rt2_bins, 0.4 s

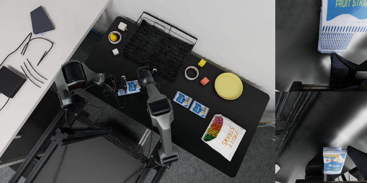R 304 -1 54, 0 0 -100, -78 -62 0, 72. L 191 139 18, 5 -6 -100, -79 -61 0, 0. Camera 54 -104 1081, 18 11 -98, 48 -88 0

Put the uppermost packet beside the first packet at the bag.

0 128 126 128 128 128 127 87 128 128 128 128 128 128 255
